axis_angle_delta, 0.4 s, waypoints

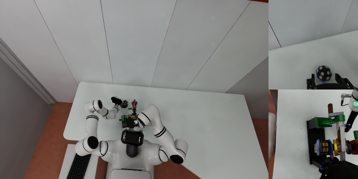R 312 -31 147, 41 8 -91, 90 12 42, 9. L 482 122 63, 66 -23 -71, -33 -94 0, 61. Camera -161 6 1423, 51 2 -86, 8 -100 3

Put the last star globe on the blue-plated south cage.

right position: 0.0 0.0 0.0; gripper: 0.0
left position: 2.1 -0.9 -2.6; rotation: -0.23 -0.92 0.30 0.4; gripper: 6.2
